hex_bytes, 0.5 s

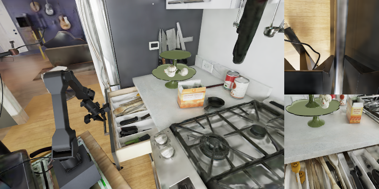R -317 630 693, 34 93 12, 90 -35 26, 11. Camera 544, -5 54 84, 100 9 0

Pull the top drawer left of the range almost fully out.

80A7BF7DD816808801FFF
